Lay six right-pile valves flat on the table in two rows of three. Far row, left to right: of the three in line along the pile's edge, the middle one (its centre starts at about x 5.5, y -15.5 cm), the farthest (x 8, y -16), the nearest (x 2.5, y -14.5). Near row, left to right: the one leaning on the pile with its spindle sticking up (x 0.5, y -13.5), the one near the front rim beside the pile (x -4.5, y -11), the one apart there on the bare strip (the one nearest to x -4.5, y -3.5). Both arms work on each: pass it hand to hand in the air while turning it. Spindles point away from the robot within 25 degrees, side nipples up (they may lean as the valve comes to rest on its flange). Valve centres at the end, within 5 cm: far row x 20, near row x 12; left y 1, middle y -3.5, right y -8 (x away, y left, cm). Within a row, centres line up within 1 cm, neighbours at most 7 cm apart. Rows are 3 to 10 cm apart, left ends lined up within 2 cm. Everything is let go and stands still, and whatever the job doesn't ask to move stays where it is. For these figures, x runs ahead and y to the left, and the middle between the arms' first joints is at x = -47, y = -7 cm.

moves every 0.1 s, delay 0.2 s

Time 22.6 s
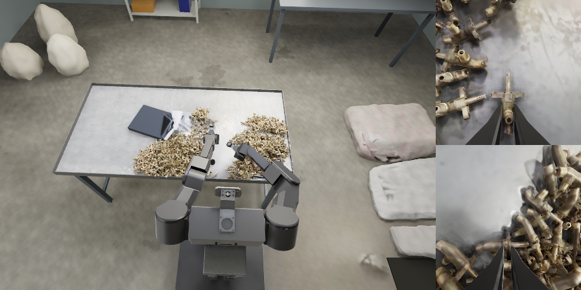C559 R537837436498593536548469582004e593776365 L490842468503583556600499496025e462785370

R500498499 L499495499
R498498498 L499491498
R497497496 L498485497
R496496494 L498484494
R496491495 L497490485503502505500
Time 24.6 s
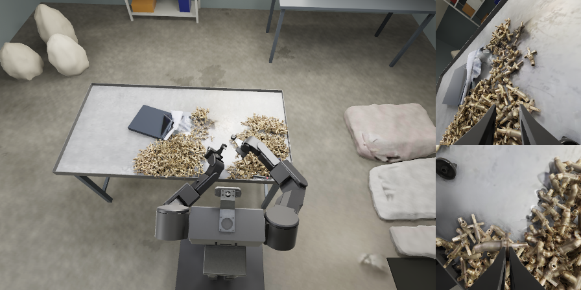C559 R531816427469594516561507579004e601772362 L489815431474534590565575490026e438804343

R498477499495505509497e511485503 L510495473507507515500
R500476501496505507497 L510495475508507515500
R495475501496505508497 L511498477507507515500
R492476499496505509497 L511500478507507515500
R489479499495506509497e504489505 L511502480507506515500
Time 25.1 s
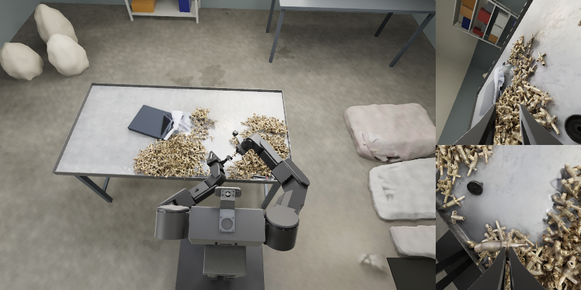C559 R528809425457590508566525571004e602771363 L492809422478512597542591498026e433804341

R484482497495506508497e502488507 L511504481506506515500
R488486498496506501498 L511506483506506516500
R487483499495508500497 L509507485507506516500e495503491
R482484498497506497497 L509508487507506516500e496502493
R477484498499503494497e486478520 L506511488506505516500
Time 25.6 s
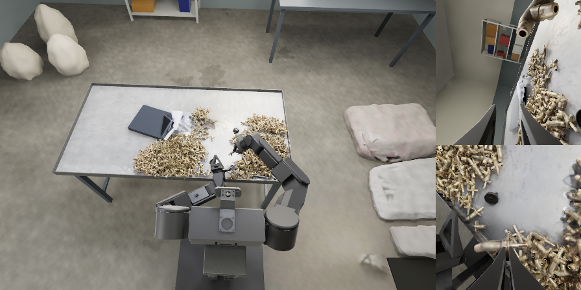C559 R522806423452587503575539553004e600767366 L499806414489487599514598514026e430803340

R479487499501502491498e486470523 L506510490506506517500
R485488501502501489498 L505508493507506518500
R485491499502501489498 L505505495508506517500
R483494497501501489498 L505502499508505516500
R485492499502501489498e479468520 L503501503506504513500
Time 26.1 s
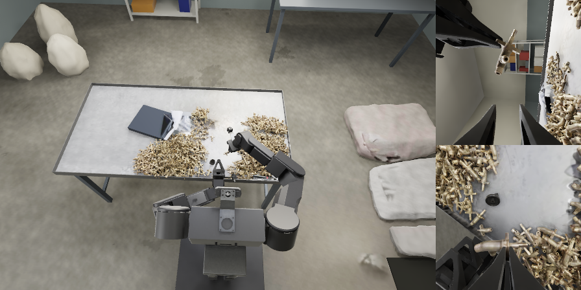C559 R515806421468595503585527546004e593759374 L502808409506472596487595529026e427802341

R488490502502501489498e479462521 L502501505504503509500
R496489505503500488498 L500500507503501505500
R495492504502501491498 L500500508
R496497501501501493498e485476510 L501500507
R498494504501501495498e489472510 L502499507
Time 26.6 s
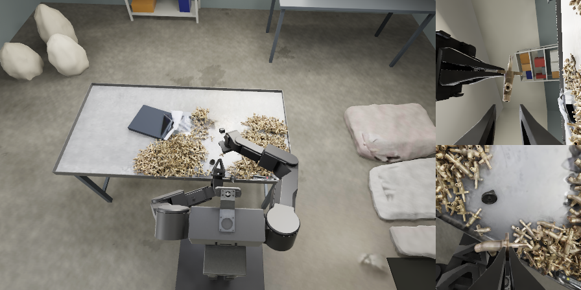C559 R510805420485599502589513544004e584751380 L503808412512467594478591535026e425799344

R501489508503500495498 L502498507
R500491508502501497498 L502498507
R499495502 L502499504
R500494503e499487503 L502500502
R501492504e501486502 L503501500
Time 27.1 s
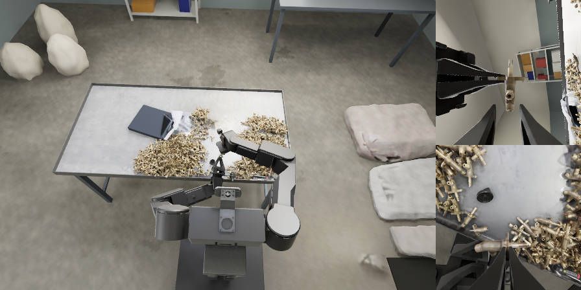C559 R509805420491600502590507543004e580745383 L503807414513467593477591535026e426798346

R502491506 L503501500
R501494504 L503501500
R500497501 L503500500
R500498501 L502500500
R501497501
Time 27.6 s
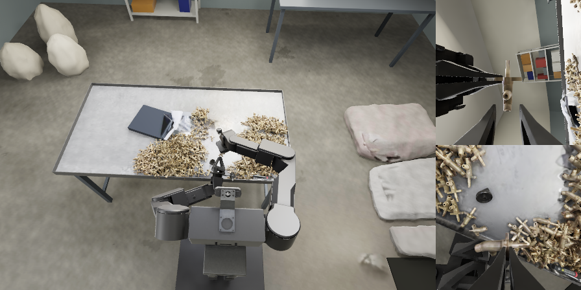C559 R510804421492600503590506543004e579742384 L504808414513467594477591535026e426798346

hold
hold
hold
hold
L500499502
